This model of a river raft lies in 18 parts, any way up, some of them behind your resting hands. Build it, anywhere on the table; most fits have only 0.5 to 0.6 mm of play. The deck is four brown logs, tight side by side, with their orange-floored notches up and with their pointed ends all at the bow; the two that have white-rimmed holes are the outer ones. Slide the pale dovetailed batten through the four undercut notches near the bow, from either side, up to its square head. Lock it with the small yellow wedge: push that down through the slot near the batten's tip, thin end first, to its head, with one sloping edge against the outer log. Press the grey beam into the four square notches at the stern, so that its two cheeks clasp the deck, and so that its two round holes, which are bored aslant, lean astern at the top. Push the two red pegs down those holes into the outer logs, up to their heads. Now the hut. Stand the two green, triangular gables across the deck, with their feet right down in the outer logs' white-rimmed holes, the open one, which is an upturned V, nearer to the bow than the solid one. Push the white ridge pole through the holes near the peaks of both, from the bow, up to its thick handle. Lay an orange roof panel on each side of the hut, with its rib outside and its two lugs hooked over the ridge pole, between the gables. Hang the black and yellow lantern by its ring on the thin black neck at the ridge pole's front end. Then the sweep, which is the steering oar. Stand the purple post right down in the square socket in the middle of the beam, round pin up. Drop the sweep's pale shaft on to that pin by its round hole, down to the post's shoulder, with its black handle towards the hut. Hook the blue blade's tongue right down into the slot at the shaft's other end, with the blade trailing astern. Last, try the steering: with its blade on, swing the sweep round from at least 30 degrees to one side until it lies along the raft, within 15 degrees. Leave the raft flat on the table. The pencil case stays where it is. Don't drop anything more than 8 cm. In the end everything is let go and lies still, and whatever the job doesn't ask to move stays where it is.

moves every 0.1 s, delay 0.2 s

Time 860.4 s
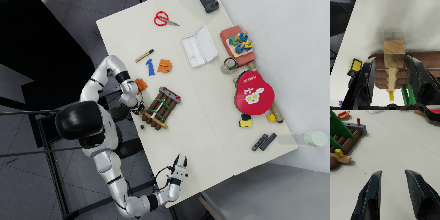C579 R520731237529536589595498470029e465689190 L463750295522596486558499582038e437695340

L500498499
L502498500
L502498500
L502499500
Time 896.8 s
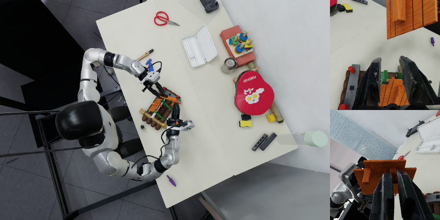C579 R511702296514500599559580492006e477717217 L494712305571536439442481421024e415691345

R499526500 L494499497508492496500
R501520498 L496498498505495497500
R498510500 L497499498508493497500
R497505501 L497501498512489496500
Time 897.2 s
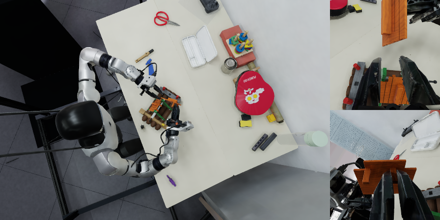C579 R512708296515500599559580491006e474721220 L492712304576539448447490415024e412689345

R496503502 L496502496515487495500
R496503502e497505507 L496502497516486495500
R496503502e497505508 L501503498511490497500
R497503501 L503506498506494499500e513514501
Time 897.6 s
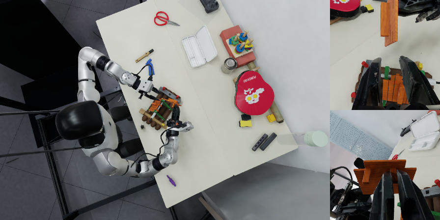C579 R512708296515499599559580492006e474722220 L492712303585541466460508409024e413689345

R499502499 L506508500503496501500e513515500
R498501501 L507505501503496500500
R498501501 L509502502504496499500
L506504502502497499500
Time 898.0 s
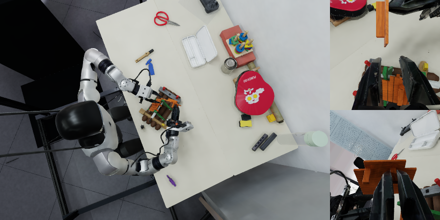C579 R512709296514501599559580491006e473723221 L493713301586543472463514408024e417692345

Re498503507 L503505503
Re498503506 L502503504
L502501503
L501501502
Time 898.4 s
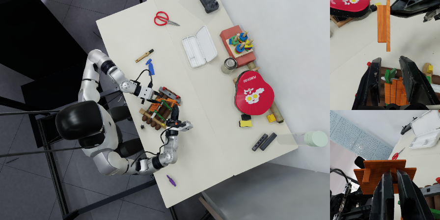C579 R511709296513500599559580492006e473723222 L494714301587543474465516408024e419693345

L501501502
L501500502
hold
hold
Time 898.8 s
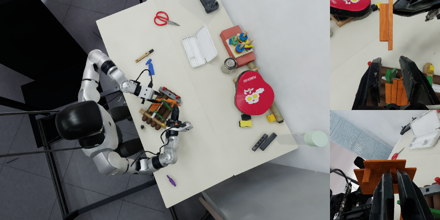C579 R511709296514501599559580491006e473723223 L494714301587543475466516407024e420694345

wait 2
L508502498500500500492
L513504496501500500492
L515507497501500501495
L509507501
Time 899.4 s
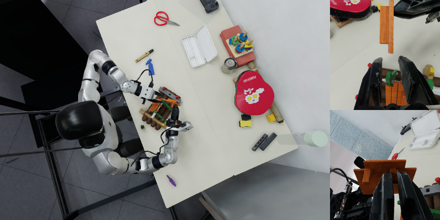C579 R511709296514501599559580491006e473723223 L497714300587541474465515407017e421695344

L508506501
L507505498
L507505497
L507505498
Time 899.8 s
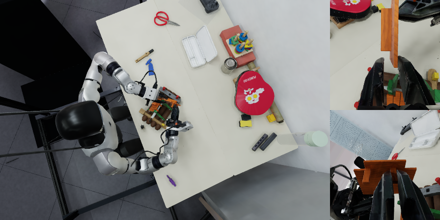C579 R511709296514501599559580491007e473723223 L500716300587542475466515407017e425697343

L507505499
L507504498
L505503499
L503502499501501500483
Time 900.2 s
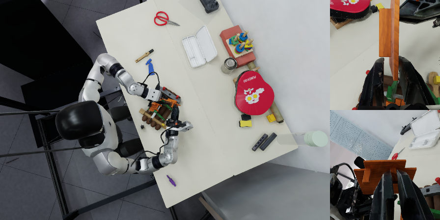C579 R511709296514501599559580491007e473723223 L503717299587543475466515407017e428698343

L501501500501501500483
L500500500501500500494
hold
hold
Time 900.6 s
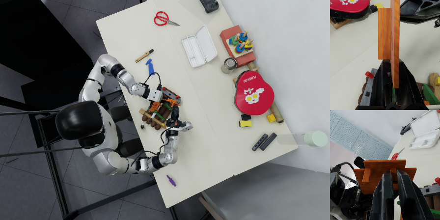C579 R511709296514501599559580491006e473723223 L503718299587543474465515407002e429699342

hold
hold
hold
hold
hold
